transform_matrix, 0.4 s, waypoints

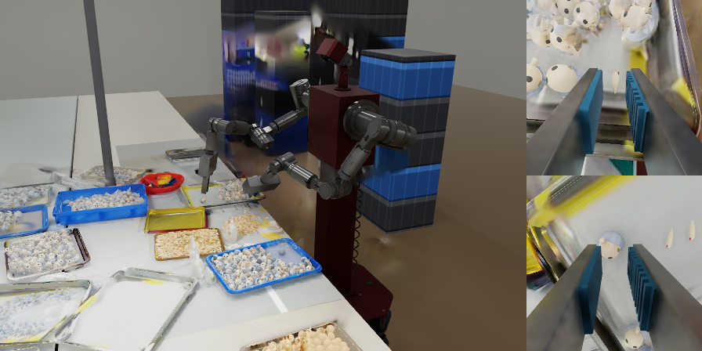R 532 -231 65, 17 1 -98, -47 -88 -10, 18. L 322 -190 30, 7 -74 -67, -100 -8 -2, 16. Camera 942 1681 839, -32 -88 -34, -94 34 0
right matrix: 0.865 -0.471 0.173 0.532 -0.480 -0.877 0.015 -0.231 0.144 -0.096 -0.985 0.065; gripper: 0.018
left matrix: 0.038 -0.997 0.067 0.322 -0.666 -0.075 -0.742 -0.190 0.745 -0.017 -0.667 0.030; gripper: 0.016

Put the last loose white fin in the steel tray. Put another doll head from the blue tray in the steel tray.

right matrix: 0.865 -0.470 0.172 0.532 -0.480 -0.877 0.014 -0.231 0.144 -0.095 -0.985 0.065; gripper: 0.017
left matrix: 0.038 -0.997 0.063 0.322 -0.667 -0.072 -0.742 -0.189 0.744 -0.014 -0.668 0.065; gripper: 0.033
